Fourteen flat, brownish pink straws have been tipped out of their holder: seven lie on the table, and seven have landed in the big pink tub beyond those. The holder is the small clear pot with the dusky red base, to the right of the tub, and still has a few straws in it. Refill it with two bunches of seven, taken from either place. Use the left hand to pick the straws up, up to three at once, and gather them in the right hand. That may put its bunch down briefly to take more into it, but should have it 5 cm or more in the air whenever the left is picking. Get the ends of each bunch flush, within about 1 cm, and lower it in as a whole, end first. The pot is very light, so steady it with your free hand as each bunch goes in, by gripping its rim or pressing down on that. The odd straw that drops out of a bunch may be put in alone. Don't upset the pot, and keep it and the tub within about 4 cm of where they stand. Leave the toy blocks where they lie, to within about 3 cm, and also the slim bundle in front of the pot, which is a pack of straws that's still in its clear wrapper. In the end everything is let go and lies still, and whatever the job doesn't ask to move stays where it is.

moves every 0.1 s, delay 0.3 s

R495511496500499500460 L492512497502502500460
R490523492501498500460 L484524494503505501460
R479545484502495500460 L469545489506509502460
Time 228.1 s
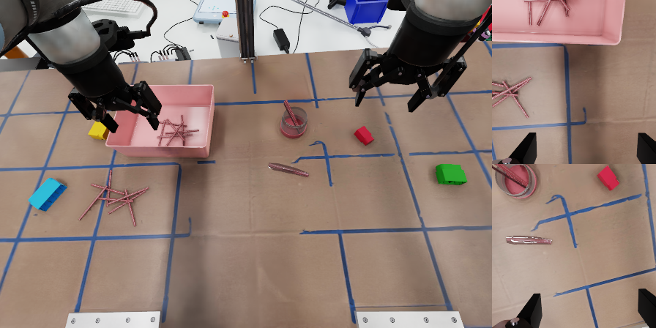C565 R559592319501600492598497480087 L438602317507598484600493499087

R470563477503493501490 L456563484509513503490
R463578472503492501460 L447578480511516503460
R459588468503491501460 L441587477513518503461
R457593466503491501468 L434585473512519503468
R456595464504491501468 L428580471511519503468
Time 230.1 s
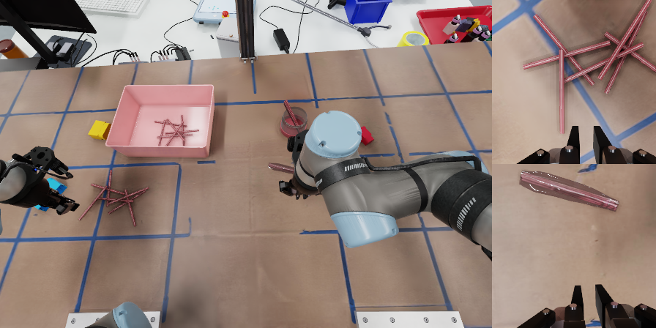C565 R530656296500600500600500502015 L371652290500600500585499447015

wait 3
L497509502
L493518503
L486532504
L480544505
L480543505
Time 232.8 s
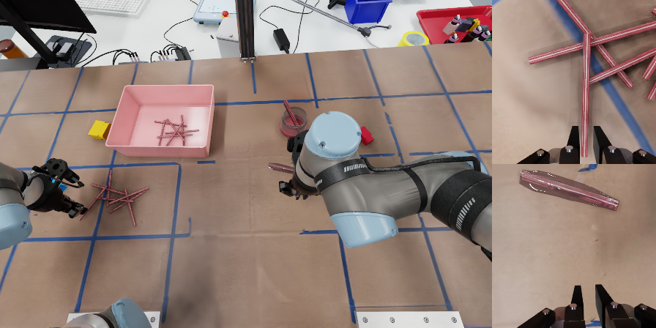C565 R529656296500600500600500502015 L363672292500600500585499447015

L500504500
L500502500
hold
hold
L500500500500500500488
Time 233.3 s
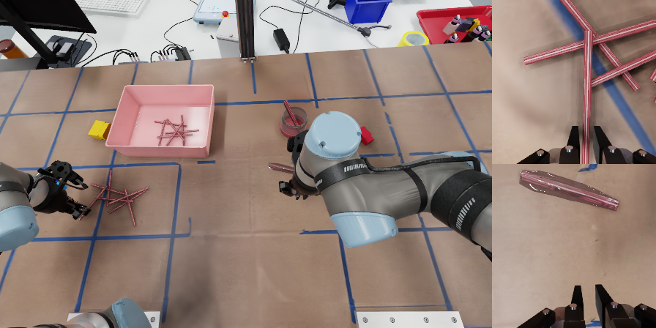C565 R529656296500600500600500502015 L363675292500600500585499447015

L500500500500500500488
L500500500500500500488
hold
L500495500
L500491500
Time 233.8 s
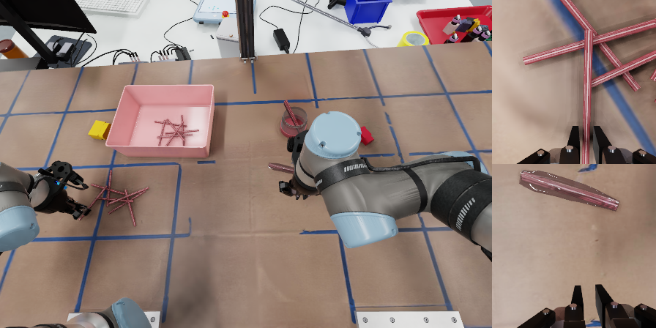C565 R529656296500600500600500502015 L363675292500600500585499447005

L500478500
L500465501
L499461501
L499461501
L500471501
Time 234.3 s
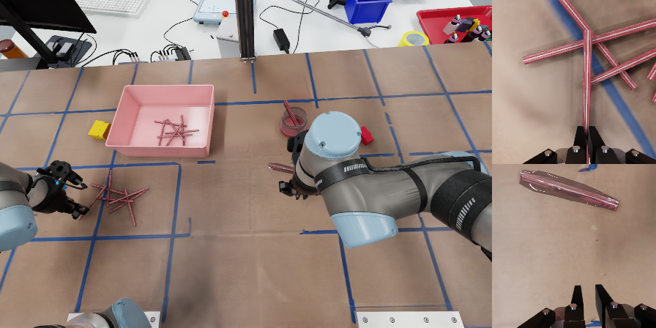C565 R529656296500600500600500502015 L364672292501600499585499447005

L500481501
L500489501
L500494501
L499496501
L499497501
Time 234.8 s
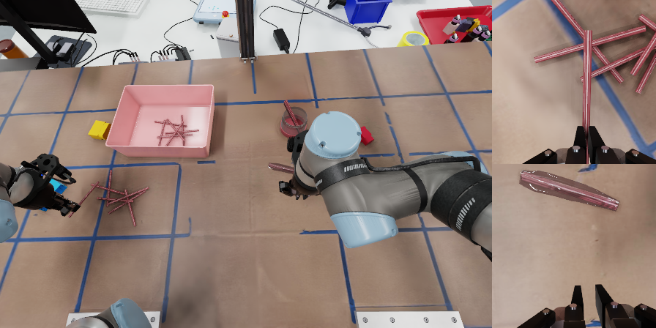C565 R529656296500600500600500502015 L364663292501600499585499447005

L499498501
hold
hold
hold
hold
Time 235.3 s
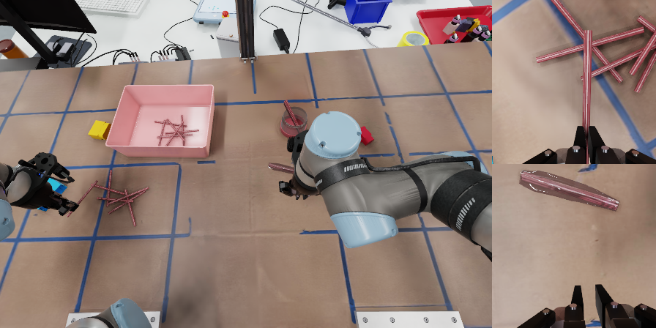C565 R529656296500600500600500502015 L363662292501600500585499447005

hold
L515501498500498500495
L529501496500496501495
L557501493499491501495
L579501491499488501495
L597500489498485501495
L607500487498484500495
L613501486498483500495
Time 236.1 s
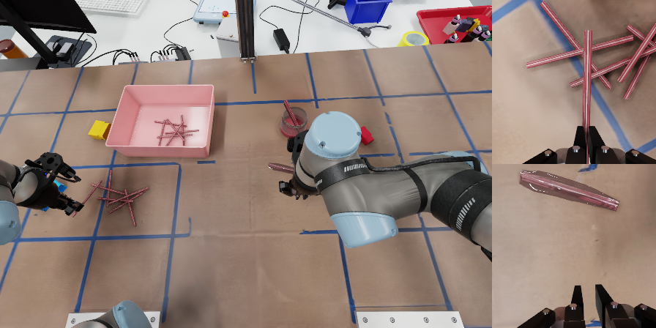C565 R529656296500600500600500502015 L370662291500600500586500450005

L615501485498483500495
L616501484498482501495
L617501484498482501495
L617502484498482501495
L617502484498482501495
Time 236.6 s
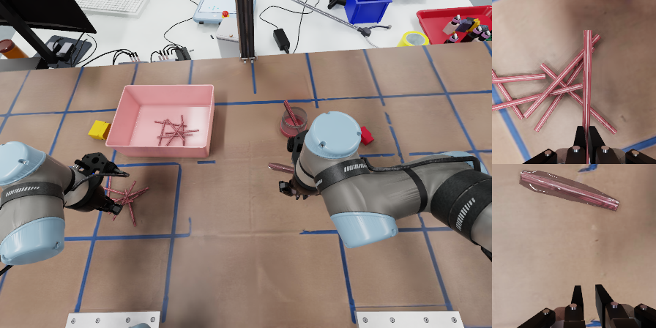C565 R529656296500600500600500502015 L401662289500600498594499465005

L617508485498482501495
L617513485498482500495
L614517485498483500495
L611520486498483500495
L593522487498486500495
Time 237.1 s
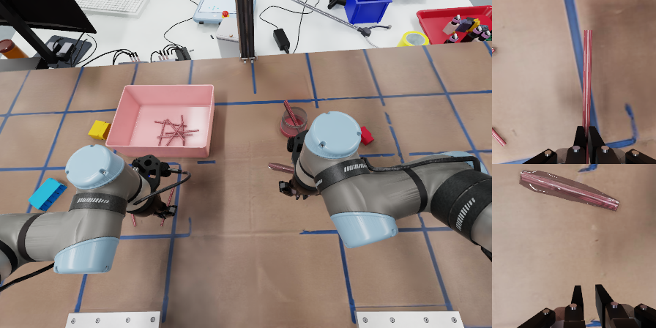C565 R529656296500600500600500502015 L436663285499600496599500483005

L576523489498488500495
L551524492499492500495
L532524495499495500495
L517521497
L509517498
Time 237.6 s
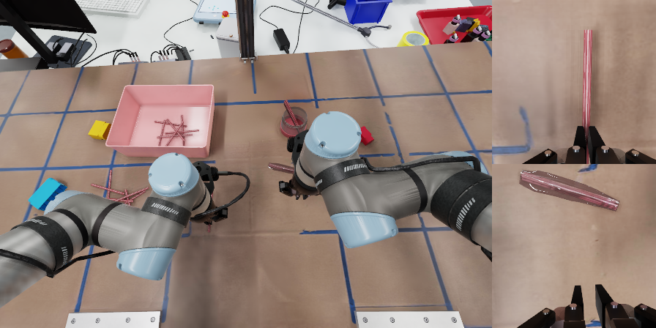C565 R529656296500600500600500502015 L468669281500600494600500500005

L504511499
L502507499
L501504499
L500503498
L500502498
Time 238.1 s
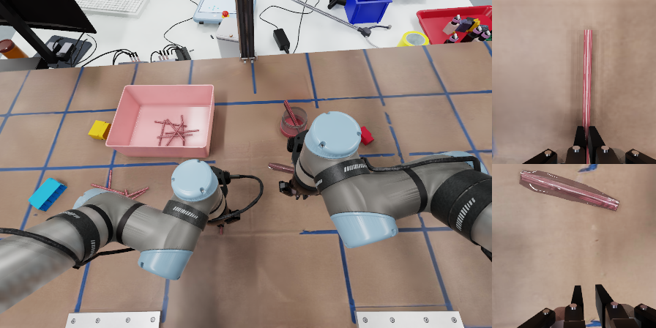C565 R529656296500600500600500502015 L472674281500600494600500503005

L500502498
hold
hold
hold
hold
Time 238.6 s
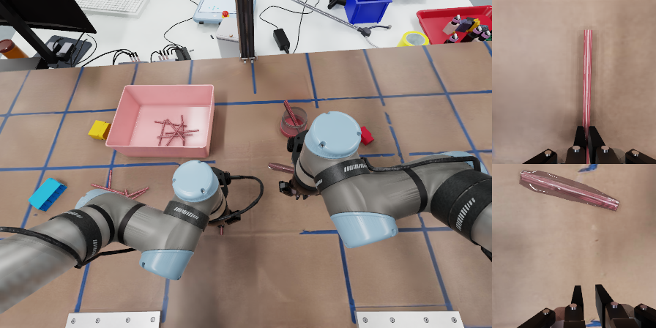C565 R529656296500600500600500502015 L472675280500600493600500503005

hold
L500498501500500500514
L500497501500500500510
L496486503500502500510
L492476505501505500510
L467468513502518499500
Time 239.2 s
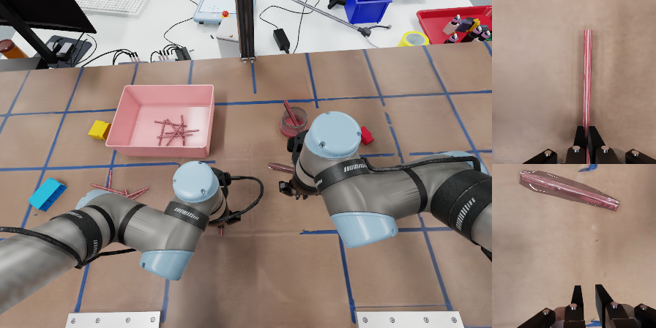C565 R529656296500600500600500502015 L472675280500600493600500503005

L442464520504531499500
L418462526505544499500
L402463529505552499500
R491501500 L392466531505557499500
R482503500 L387469531504560499500
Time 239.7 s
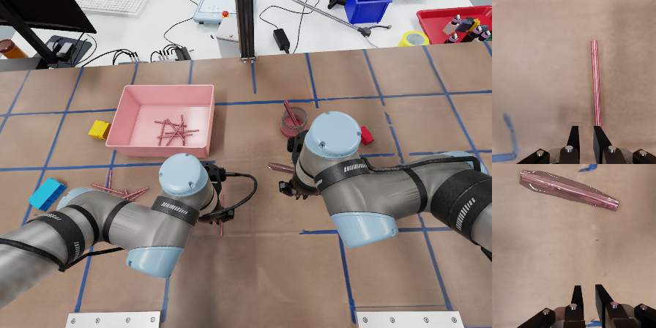C565 R529656296500600500600500502015 L464667283500600495599499485015

R454507501 L382476532503561499500
R428511502 L378481533502563499500
R405514503 L373484534501565499500
R390517503 L369487535501567500500
R385518502 L365487538501569500500
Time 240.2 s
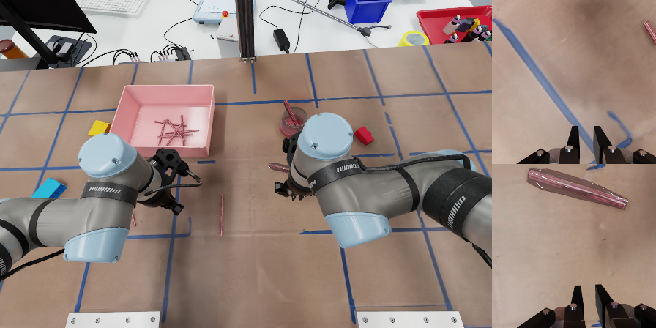C565 R523657296500600499600500502015 L433659293500600499575500434015

R384518502501499500500 L361487538500571500500
R397521500 L363489537500569500500
R411523500 L366489536500568500500
R431523499 L384491530500558500500
R448522499 L403492525500548500500
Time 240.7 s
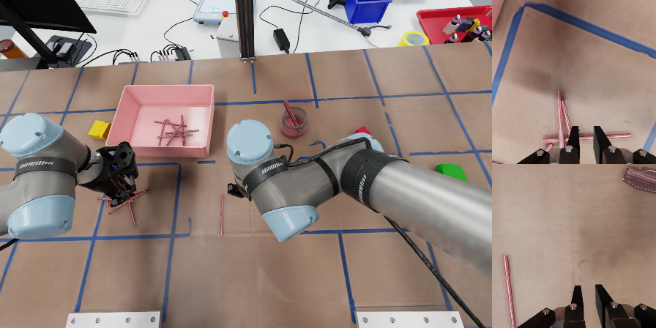C565 R491662297500600500600500502015 L401655302500600500526500404015

R466516499 L431495517500534500500
R479510500 L457497510500521500500
R489505500 L477498505500511500500
R494502501 L489499502500505500500
R497501501 L494499501
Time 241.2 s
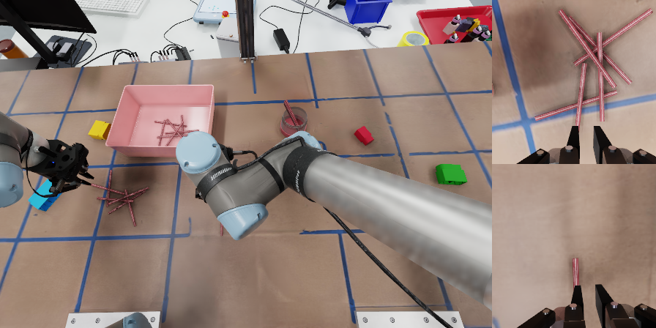C565 R473669297500600500600500503015 L373653310500600500477500403015

L497499501
L498499500
R502499500
R502499500
R502499500
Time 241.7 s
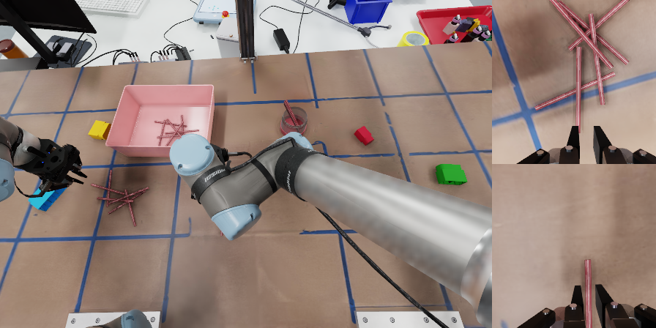C565 R471669297500600500600500503015 L370653310500600500472500404015

R502499500
R502499500
hold
hold
hold
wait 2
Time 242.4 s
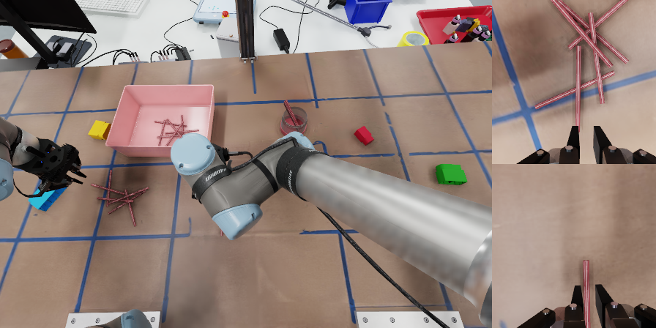C565 R472669297500600500600500503015 L370653310500600500473500404015

R499504504 L501509501
R499507509 L500518502
R499511512 L500532504
R499514514 L500545505
R499514511 L500543504
R499514508 L500539504
R499511505 L500527502
R499509503 L500517501
R499507502 L500510501
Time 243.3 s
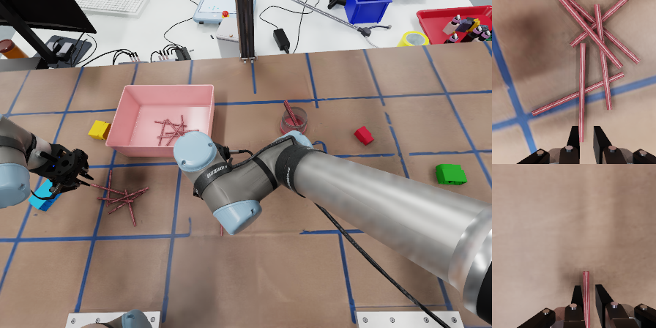C565 R472672300500600500600500503015 L370663311500600500473500404015

R499506501 L500505500
R499504501 L500503500
R500503501
R500502500
R500502500
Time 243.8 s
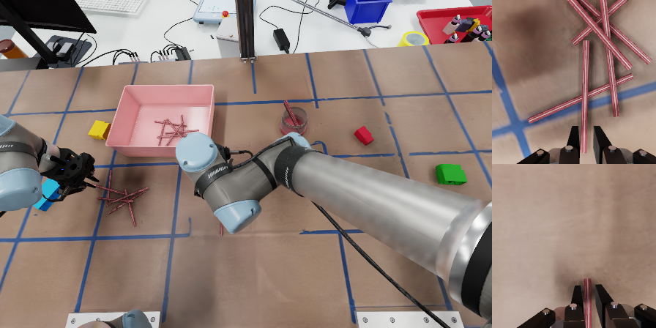C565 R472674301500600500600500503015 L370667312500600500473500404015

hold
hold
hold
hold
hold
R500501500
hold
R500502500
hold
hold
hold
R500500500
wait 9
R500500500500500500488 L500505500
R500500500500500500488 L500509500
R500500500500500500488 L500515500
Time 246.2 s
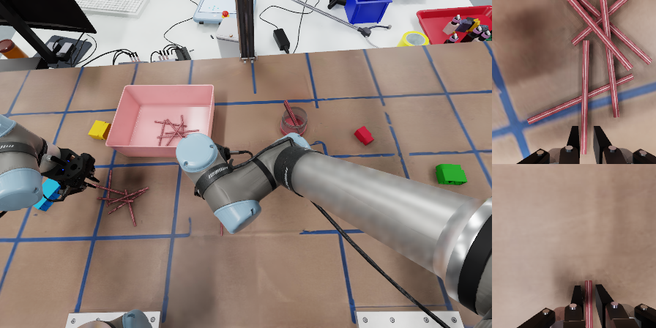C565 R472675301500600500600500503015 L370667312500600500473500404015

L500521499
L500500500
L500500500
L500496500
L500496500
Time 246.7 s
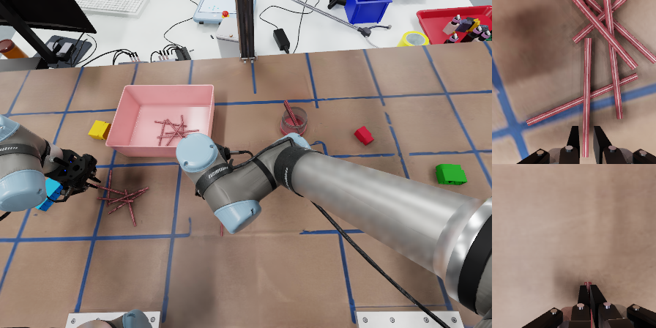C565 R472675301500600500600500503005 L370670312500600500473500404015

hold
hold
L500504499
L500509499
R498495501 L501513499
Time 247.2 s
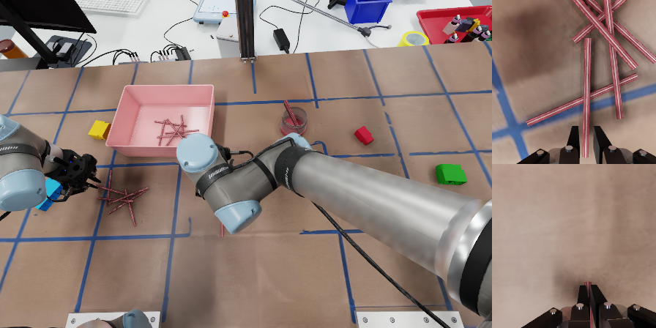C565 R472675300500600500600500503005 L370669312500600500473500404015

R498491502 L501517498
R504479501 L501515498
R511468501 L501513498
R524458500 L501509498
R536453499 L501506498
R537458497 L501504498
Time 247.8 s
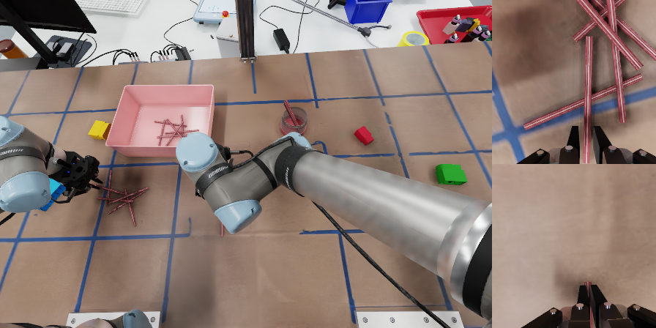C565 R473673301500600500600500503005 L370673312500600500473500404015

R533465497 L500503499
R523476498 L500502499
R514484498
R508491499
R504494499
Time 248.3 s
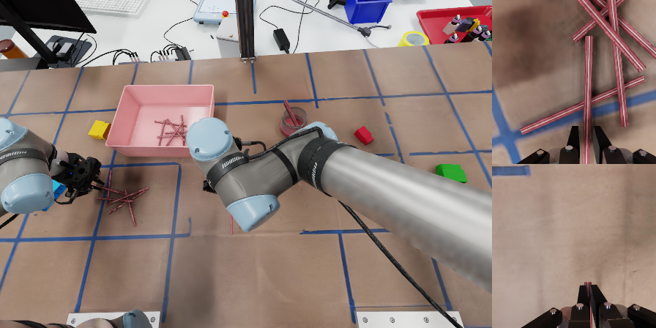C565 R482661300500600500600500503005 L370674312500600500473500404015

R502496500
R501497500
R500498500
hold
hold
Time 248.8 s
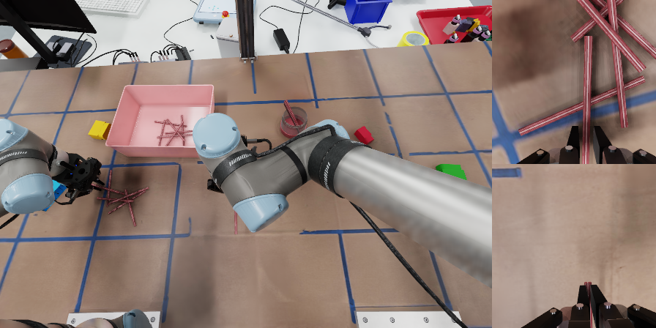C565 R484659300500600500600500503005 L370674312500600500473500404015

hold
hold
R512499499 L500500500501500500488
R525499498 L500500500501500500488
R550498496 L500500500501500500488
R572497495
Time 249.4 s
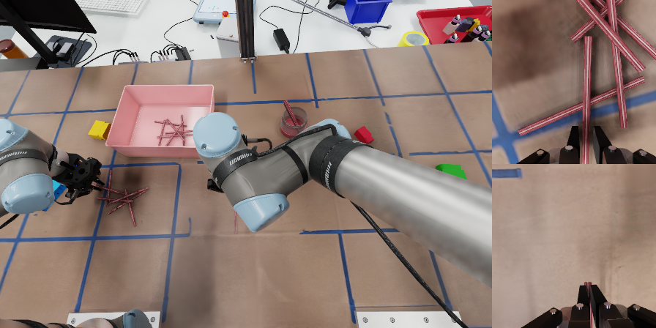C565 R484659300500600500600500503005 L370674311500600500473500404015

R588496493 L500496500
R599496492 L500491500
R597496492 L500478500
R592497492 L500466500
R574498493 L500462501
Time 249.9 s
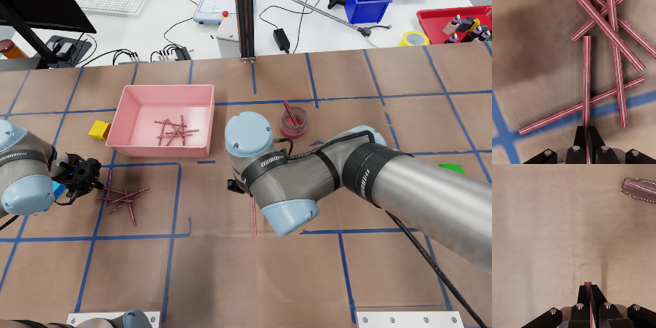C565 R503658299500600500600500503005 L370674312500600501473501404005

R557498494 L500463501
R537499496 L500472500
R522499498 L500482500
R512500499 L500490500
R506500500 L500495500
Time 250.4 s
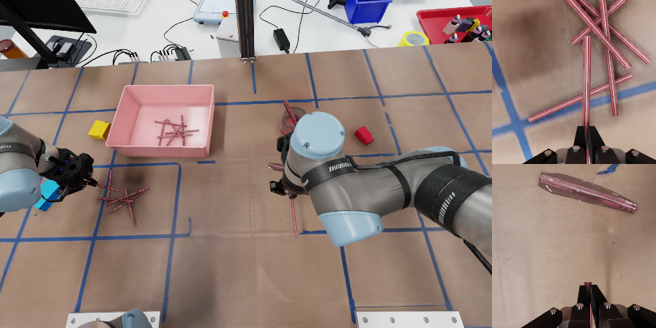C565 R526657297500600500600500503005 L370664311500600501473501404005

R503500500 L500497501
hold
hold
hold
hold
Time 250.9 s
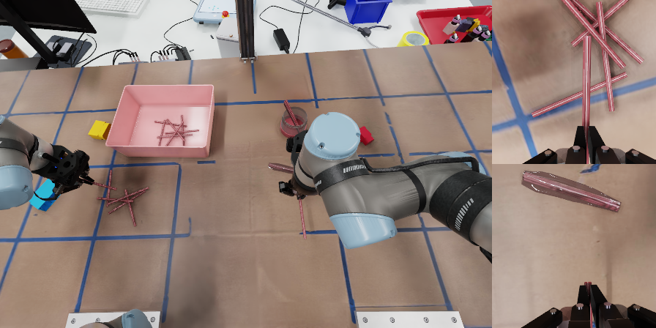C565 R529656296500600500600500503005 L370662311500600501473501404005

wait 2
L514501495499494500495
L527501491499487500495
L553501483499473500495
L574501476500462500495
L591501471500453500495
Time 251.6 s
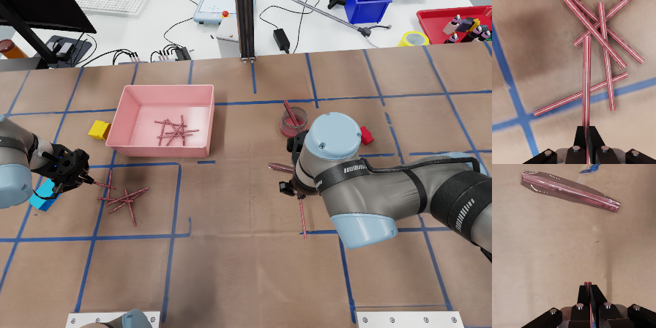C565 R529656297500600500600500503005 L371662311500600500475500403005

L601501468500447500495
L606501466500445500495
L608501465500443500495
L609500464500443500495
L609500463500443500495
